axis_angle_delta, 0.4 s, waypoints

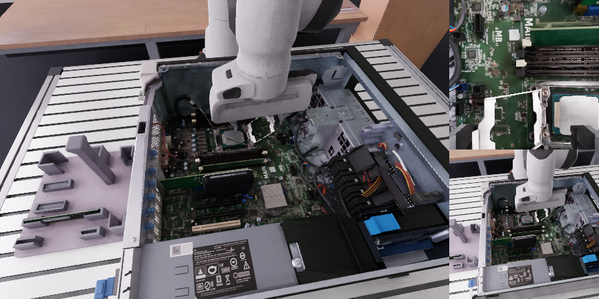R 248 204 69, -6 5 -100, 58 -81 -7, 77. Camera 576 294 434, -51 -27 -82, -47 88 0

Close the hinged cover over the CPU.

position: 2.7 -1.7 2.4; rotation: -0.37 -0.93 0.06 2.0; gripper: 7.8
